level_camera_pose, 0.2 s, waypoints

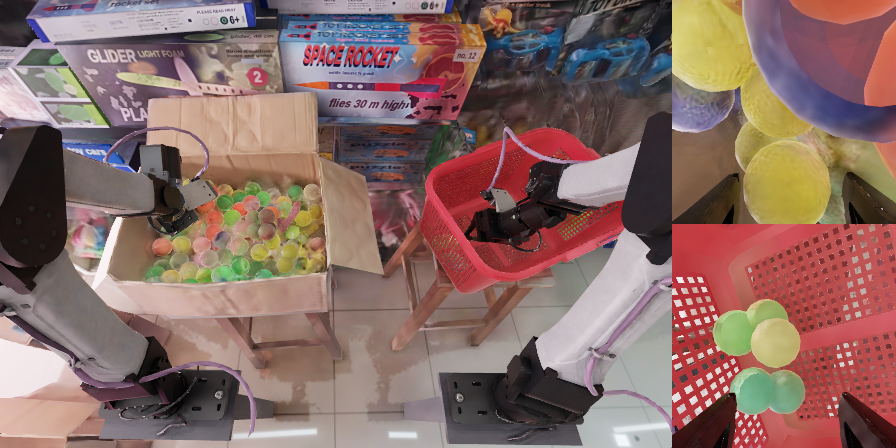R 331 645 358, -31 93 21, 95 30 7, 52. L -383 602 403, -42 80 43, 53 60 -60, 51. Camera 1421, -1 85 52, 100 1 0
R583661340469593521595530507052 L404651351458580543553560440051

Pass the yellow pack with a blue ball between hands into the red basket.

R584643338468593519595532507053 L405650352460580545551560439047
